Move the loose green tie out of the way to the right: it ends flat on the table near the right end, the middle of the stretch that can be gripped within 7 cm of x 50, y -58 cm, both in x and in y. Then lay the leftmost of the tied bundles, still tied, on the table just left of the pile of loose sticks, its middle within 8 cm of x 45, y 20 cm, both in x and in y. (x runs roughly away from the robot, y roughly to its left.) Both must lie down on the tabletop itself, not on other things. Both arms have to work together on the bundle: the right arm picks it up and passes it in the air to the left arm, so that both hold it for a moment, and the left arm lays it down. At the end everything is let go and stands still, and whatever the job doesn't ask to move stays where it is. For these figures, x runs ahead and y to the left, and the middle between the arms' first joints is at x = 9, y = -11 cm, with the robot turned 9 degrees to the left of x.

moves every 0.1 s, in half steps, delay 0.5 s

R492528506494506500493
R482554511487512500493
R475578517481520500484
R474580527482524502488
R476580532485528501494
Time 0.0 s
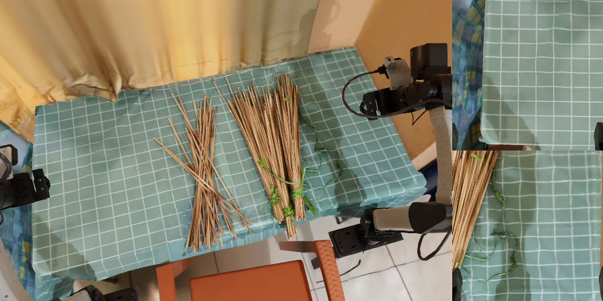C564 R599687373490588546597499525098 L380690316487590542596501527098

R486554529491524501500
R482554528491524501488
R480560529491524501488
R474578527485526501493
R481562523487520500500
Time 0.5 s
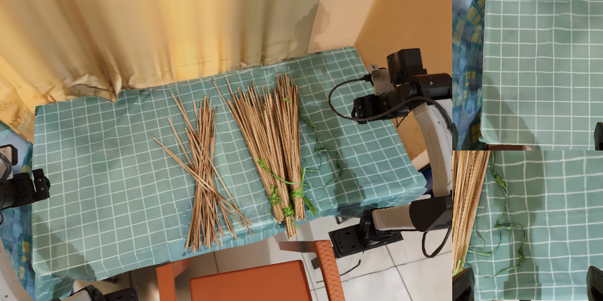C564 R594701374493594533599502517081 L380690316487590542596501527098

R481560525489522501487
R479562525489524501488
R473578524485526499494
R481564519487520500500
R481566519487520500488
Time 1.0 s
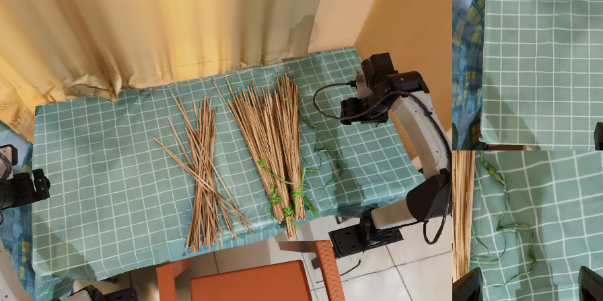C564 R589715377497597522600503504066 L380690316487590542596501527098

R480564521487522500488
R475572519485522499493
R478568516485520499500
R482554511487518500489
R484542509491516501490
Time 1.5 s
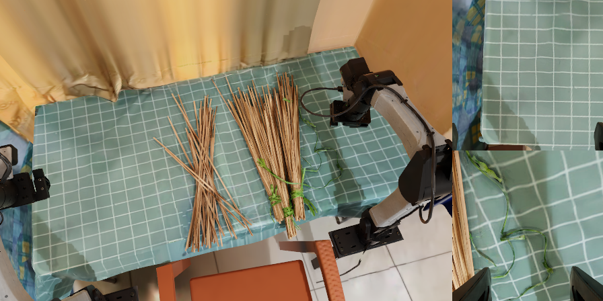C564 R586727380499599514600502493052 L380690316487590542596501527098

R485538507491512501495
R485532507493510502500
R485526506493508502500
R485522506495508502500
R485520506495506502500
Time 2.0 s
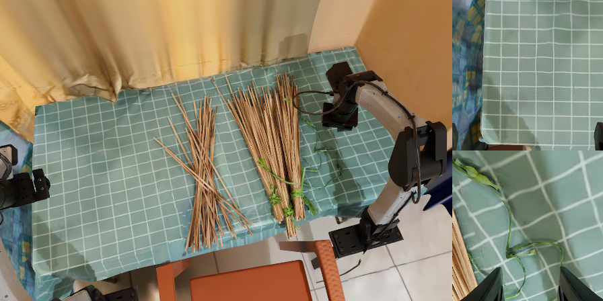C564 R582739383501600504598500482035 L380690316487590542596501527098

R485518506495506502500
R487518506495506502500
R487512506496504501500
R490506505
R492502506
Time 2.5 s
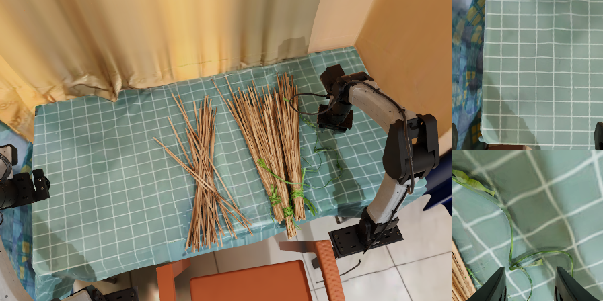C564 R581744384501600501597499477035 L380690316487590542596501527098

R493500502
R493500502
R493500502
R493500502
R493500502
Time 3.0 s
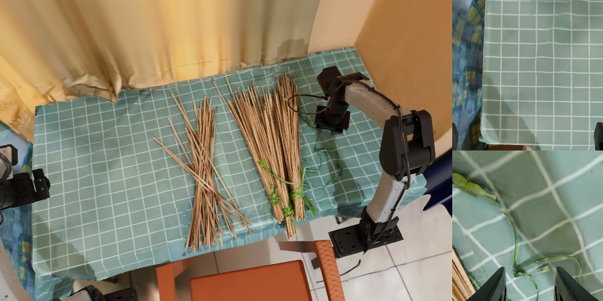C564 R580746384501600498597498475035 L380690316487590542596501527098

R493502502
R496502501
hold
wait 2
R494520500
R489538501
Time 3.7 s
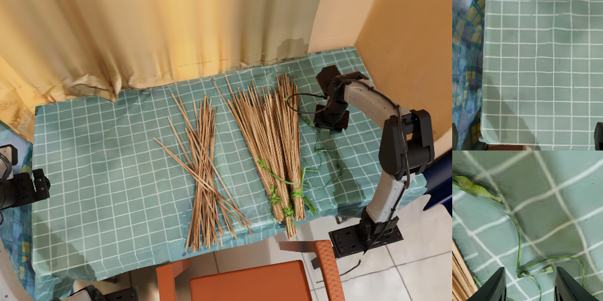C564 R579746385501600499597499475035 L380690316487590542596501527098

R487562500500498500500
R488578498
R492572499
R494556504
R496540505
R499536502
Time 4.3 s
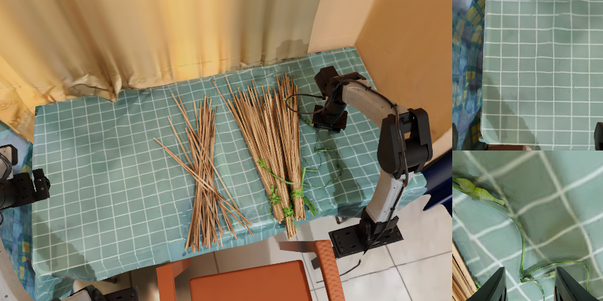C564 R578752385501600498597498475035 L380690316487590542596501527098

R501528496
R501526496
R501526496500498500465
R501526496500498500465
R505526491496498499487
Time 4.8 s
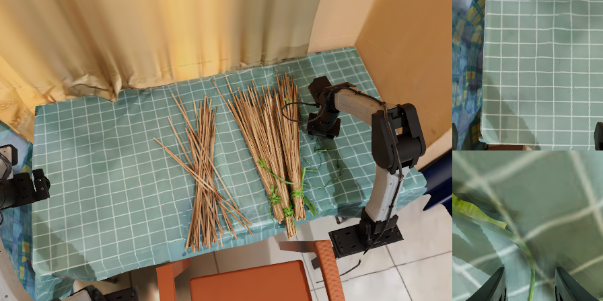C564 R577759386501600498597499475035 L380690316487590542596501527098

R506520487
R506520487
R506520487
R508496488
R508472488
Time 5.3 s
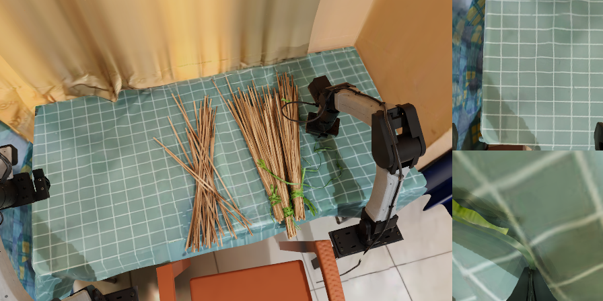C564 R576759387499600500597500476002 L380690316487590542596501527098

R537452498496494499500
R563434509498490499500
R586448515498484499500
R597464514501482498500
R587480511501478498500
R583486511501474498500
R580488515503474499500
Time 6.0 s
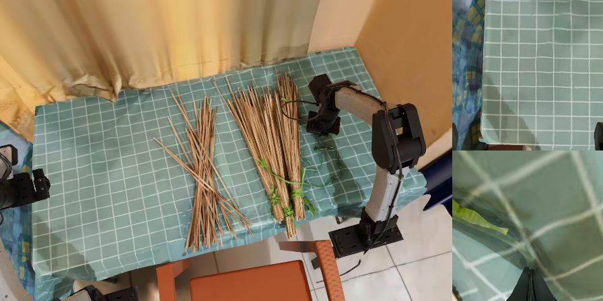C564 R580755388500600498597500477002 L380690316487590542596501527098

R573492516503476499500
R557496511501478498500
R546500507499480497500
R539504505496482499500
R537506502496486499500
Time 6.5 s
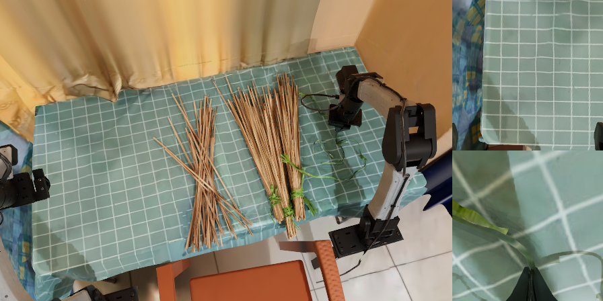C564 R596753392499600498599501483002 L380690316487590542596501527098

R534506501496488499500
R528504499496490499500
R525502500498490499500
R526502498498492499500
R526502498496492499500
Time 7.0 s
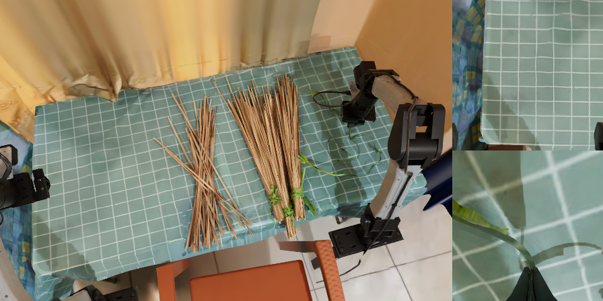C564 R606753395499600500600501492002 L380690316487590542596501527098

R523502500496494499500
R516502497496494499500
R511502493
R510502491
R509502492
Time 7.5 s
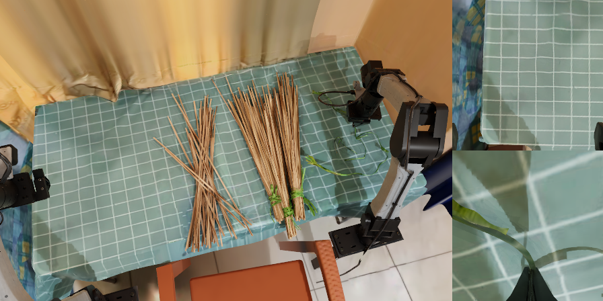C564 R609753396499600500600501495002 L380690316487590542596501527098

R509502492
R509502492
R509502492
R509502492
R506502494
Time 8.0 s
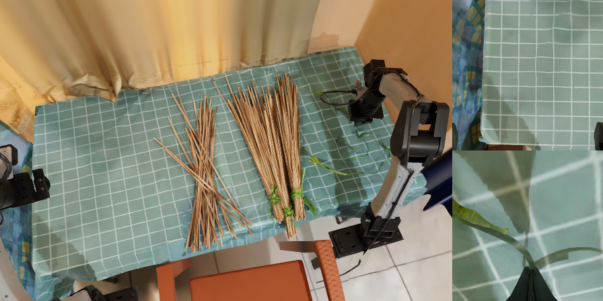C564 R610753397499600500600501497002 L380690316487590542596501527098

R506502496
R503502497
hold
hold
R503514499
R503526499
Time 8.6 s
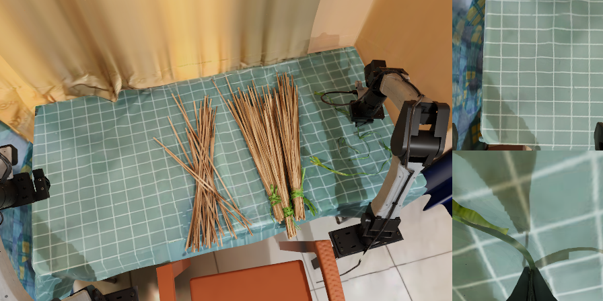C564 R611753396499600498600501497002 L380690316487590542596501527098

R501538498
R501544496
R501534498
R500520500
R501510503504500499522
R500508500503500499522
R501508498503500499515
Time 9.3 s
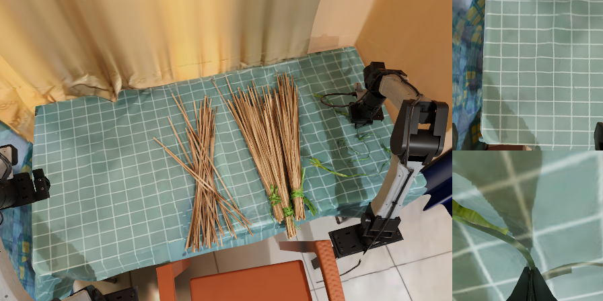C564 R611758395499600496600501498002 L380690316487590542596501527098

R501506498
R499506496
R499504496
R499478496
R499452496
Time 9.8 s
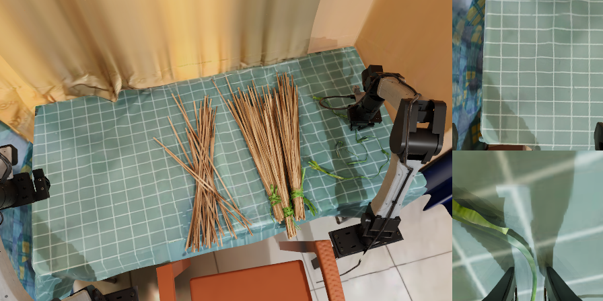C564 R611759396499600497600501498022 L380690316487590542596501527098

R472426482506498500500
R446404471513494500500
R426410458516494501500
R414432449516492503500
R417460446512496502500
R423474448509498503500
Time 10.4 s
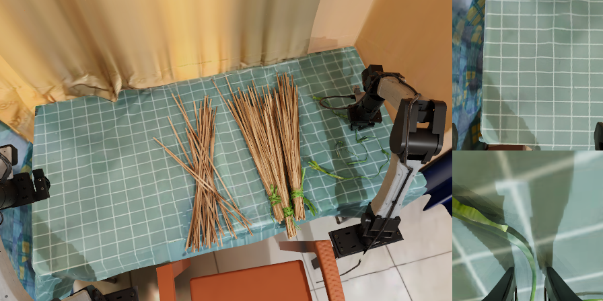C564 R611757395499600497600501498022 L380690316487590542596501527098

R423476453514500503500
R424470457518500504500
R423472461521500505505
R421474465522500503505
R422480467522502503500
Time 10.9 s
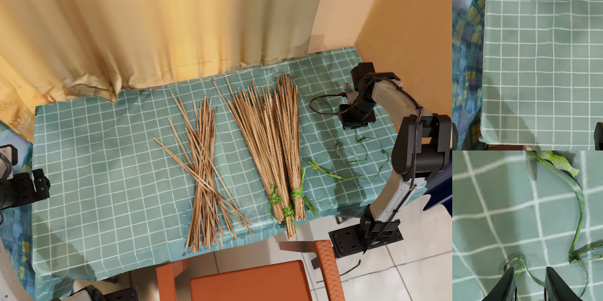C564 R596745386499600504600500506022 L380690316487590542596501527098

R422484467521502505505
R424488468521502505505
R424488468521502505500
R424490468523502506506
R424492468523504506506
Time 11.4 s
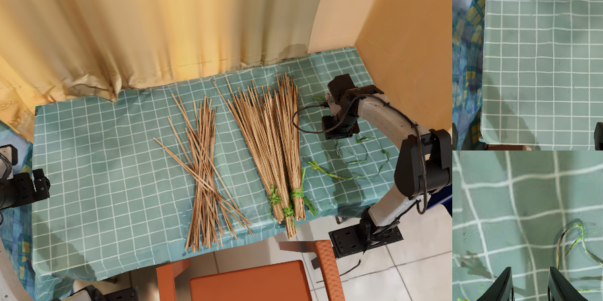C564 R580742376498599510599500513026 L380690316487590542596501527098

R426492468523504508500
R423492472525504508508
R423494472525504508507
R423494472524504510500
R423496472524504510507
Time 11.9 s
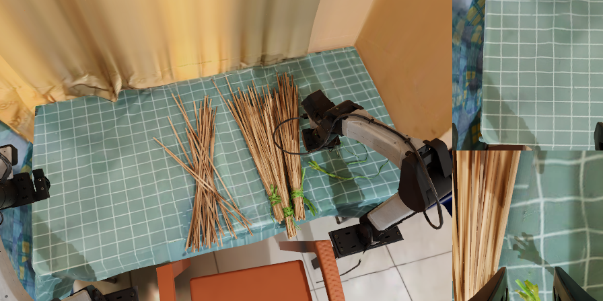C564 R562743366497598518598499520036 L380690316487590542596501527098

R427500473522504510507
R434504475519506506500
R448506484515506505500
R456502491514508507506
R458494498516506510506
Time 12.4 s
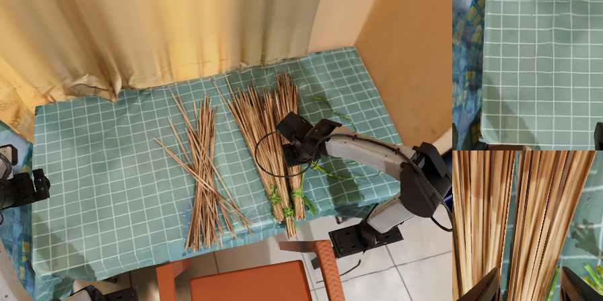C564 R547743358494596528597499526048 L380690316487590542596501527098

R458488498516506510500
R460488501514504509500
R463488502512504508500
R468490502511504510500
R470490500511504510500
